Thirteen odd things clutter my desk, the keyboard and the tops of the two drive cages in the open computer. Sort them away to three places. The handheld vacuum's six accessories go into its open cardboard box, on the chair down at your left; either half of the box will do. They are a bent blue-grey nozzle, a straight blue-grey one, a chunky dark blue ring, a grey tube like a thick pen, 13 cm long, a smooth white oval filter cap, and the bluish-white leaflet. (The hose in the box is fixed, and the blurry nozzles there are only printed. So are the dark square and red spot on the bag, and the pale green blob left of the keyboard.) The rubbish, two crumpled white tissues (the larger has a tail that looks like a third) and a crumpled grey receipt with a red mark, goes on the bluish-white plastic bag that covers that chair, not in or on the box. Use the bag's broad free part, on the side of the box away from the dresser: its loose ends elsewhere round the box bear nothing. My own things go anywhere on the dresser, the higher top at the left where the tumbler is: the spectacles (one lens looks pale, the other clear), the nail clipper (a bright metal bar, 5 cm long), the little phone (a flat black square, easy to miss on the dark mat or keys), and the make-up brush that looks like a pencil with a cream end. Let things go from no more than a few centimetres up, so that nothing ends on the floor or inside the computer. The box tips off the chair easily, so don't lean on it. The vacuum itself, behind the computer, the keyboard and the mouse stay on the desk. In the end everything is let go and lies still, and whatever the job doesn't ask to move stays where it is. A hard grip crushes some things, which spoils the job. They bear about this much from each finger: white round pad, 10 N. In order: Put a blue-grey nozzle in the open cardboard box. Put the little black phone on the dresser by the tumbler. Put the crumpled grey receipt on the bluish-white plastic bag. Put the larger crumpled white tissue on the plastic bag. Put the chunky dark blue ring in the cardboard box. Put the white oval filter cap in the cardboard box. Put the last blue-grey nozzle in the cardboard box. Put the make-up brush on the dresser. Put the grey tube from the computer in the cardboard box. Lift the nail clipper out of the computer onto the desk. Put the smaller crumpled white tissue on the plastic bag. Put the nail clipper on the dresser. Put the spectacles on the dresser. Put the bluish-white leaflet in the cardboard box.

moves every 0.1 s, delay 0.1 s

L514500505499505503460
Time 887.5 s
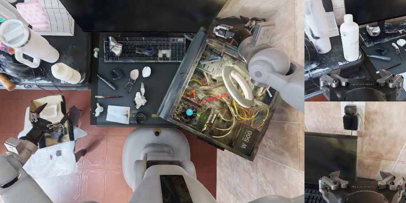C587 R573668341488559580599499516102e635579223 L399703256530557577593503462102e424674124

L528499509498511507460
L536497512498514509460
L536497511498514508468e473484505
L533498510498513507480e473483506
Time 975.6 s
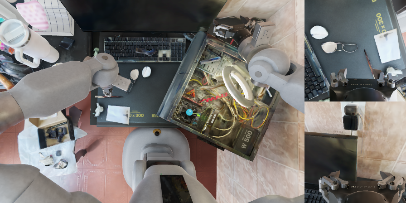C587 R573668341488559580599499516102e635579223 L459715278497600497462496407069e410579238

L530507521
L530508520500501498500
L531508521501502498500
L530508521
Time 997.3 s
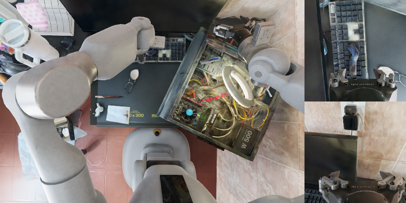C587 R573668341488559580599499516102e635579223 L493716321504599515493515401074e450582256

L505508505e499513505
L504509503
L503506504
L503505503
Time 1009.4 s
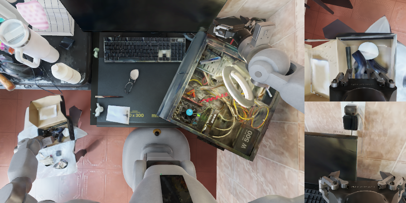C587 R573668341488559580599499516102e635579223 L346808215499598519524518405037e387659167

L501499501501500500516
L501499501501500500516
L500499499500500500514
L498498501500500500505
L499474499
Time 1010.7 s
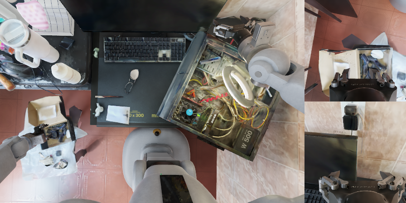C587 R573668341488559580599499516102e635579223 L357770224498598518521518404051e375608189

L546470522497504498500
L545469525497504499500e519465534
L546468525497504499500e519466529
L546468525497504499500
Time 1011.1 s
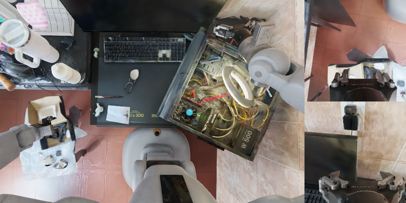C587 R573668341488559580599499516102e635579223 L371759233500599514518514403051e381595205

L546469524498503499500
L544472525498503499500
L542474523498503499500
L535478520
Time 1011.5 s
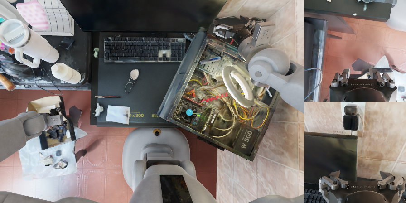C587 R573668341488559580599499516102e635579223 L390745245501599510513510401051e388582213

L532482516499502500500
L530484513498503500500
L531483515499503499500
L530484515499502500500
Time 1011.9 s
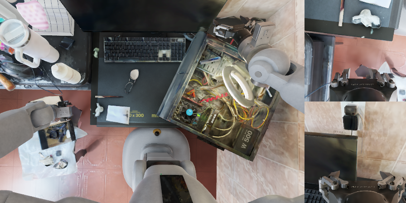C587 R573668341488559580599499516102e635579223 L401737252501600508510508401051e393577216

L531485515498503500500
L533487514498503499500
L532488513498503500500
L533490510498503500500
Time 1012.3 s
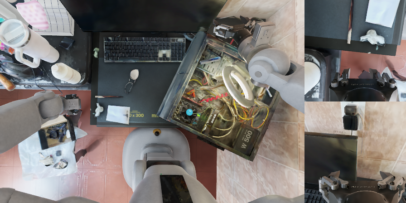C587 R573668341488559580599499516102e635579223 L412732258502600507508507401051e397573219

L534490511498503500500
L534494508498503500500
L536495509498504500500
L536497506497503499500
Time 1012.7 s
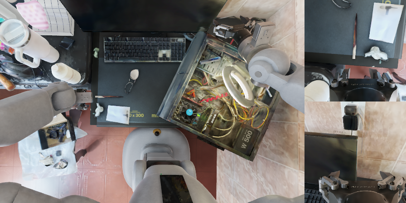C587 R573668341488559580599499516102e635579223 L426727264502600504504504400051e403571225

L535498507498503499500
L520500504
L518500503
L519500502499501501500
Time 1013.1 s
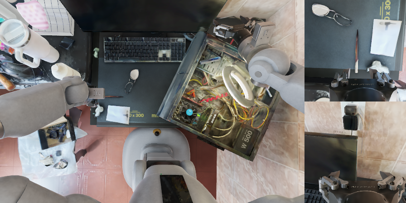C587 R573668341488559580599499516102e635579223 L437726266503600502501502400051e408572231

L522499504
L515500502
L509504501499501500500
L507508501e512502511
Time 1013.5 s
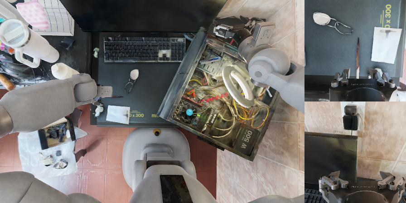C587 R573668341488559580599499516102e635579223 L444726268502600501500501400051e412572234

L506508501e513502511
L504507500
L503507499
L505506499
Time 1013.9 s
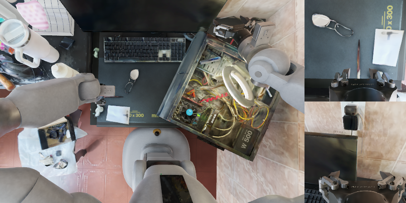C587 R573668341488559580599499516102e635579223 L446729268502600500499500400051e415573238

L505505500
L504506500
L503504500e508501506
L502502500e507499504
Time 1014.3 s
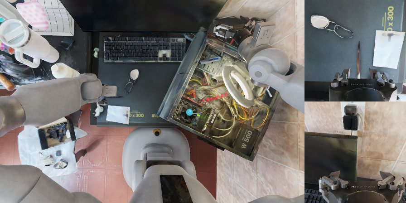C587 R573668341488559580599499516102e635579223 L447730268502600500499500400051e416574239

hold
hold
hold
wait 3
L500510499499501500476
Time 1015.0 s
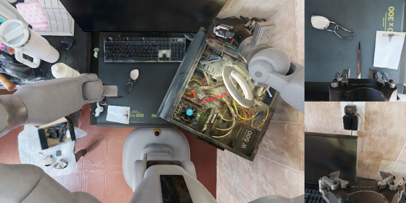C587 R573668341488559580599499516102e635579223 L447731269502600500499500400051e417575240

L499518499499501500476
L499519500500500500483
L500514502501500500495
L501511502
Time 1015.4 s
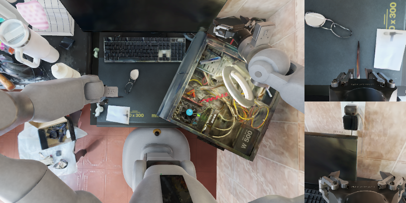C587 R573668341488559580599499516102e635579223 L447737268502600500499500400029e418579243

L501510502
L501508502
L501506501
L501505501
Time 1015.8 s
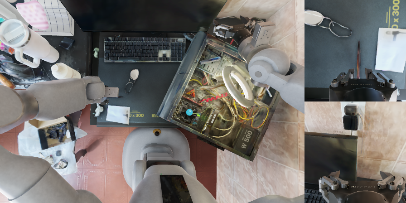C587 R573668341488559580599499516102e635579223 L447741268502600500499500400028e418582245

L501506501
L501506502
L501504502
L501502502
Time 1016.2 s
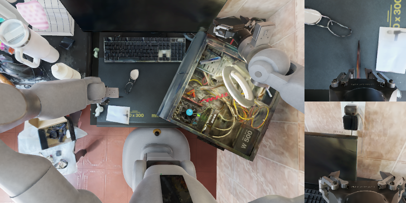C587 R573668341488559580599499516102e635579223 L447743268502600500499500400028e418584246

L501501502
L501501502
L501501502
L501501502
L501501502
L501501502
L501501502
L501501502500500499471
L501501502500500499471
L500501501500500500481
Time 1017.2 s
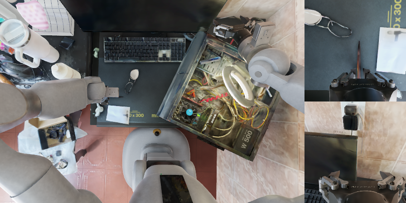C587 R573668341488559580599499516102e635579223 L447743268503600500499500400013e419584246

L501500500500500500492
L501500500500500500492
L501500500500500500492
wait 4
L501477503
L501455507
L500457523
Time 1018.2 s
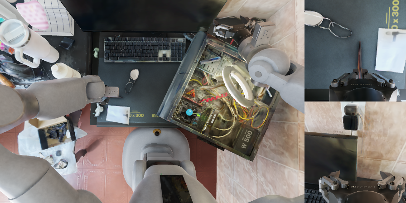C587 R573668341488559580599499516102e635579223 L447738269503600499498499400008e418581245

L499473530501498500492
L499483536
L500486538502498500492
L500488537
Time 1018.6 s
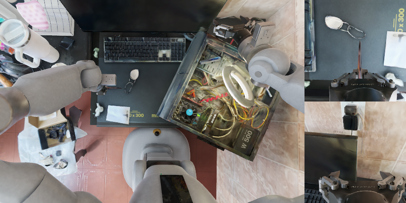C587 R573668341488559580599499516102e635579223 L447727280503600500501500400008e420574242

L500488536501499501492
L499488537501498501492
L499488537
L496488536501498500492
